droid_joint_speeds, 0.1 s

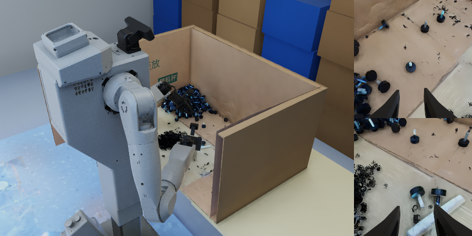R joints 9 -25 33 110 -16 -27 -1, 461 1 48, 70 52 -49, 59 -80 -1, 39. L joints -1 4 6 -105 -34 37 66, 570 176 111, 55 -52 -65, -69 -73 0, 29. Camera -571 -1246 1305, 49 67 -56, 81 -59 0

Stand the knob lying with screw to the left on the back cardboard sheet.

[-0.28, 0.07, 0.13, -0.42, 0.03, 0.19, 0.22, 0.55, 0.00, 0.00, 0.00, 0.00, 0.00, 0.00, 0.00, 0.67]
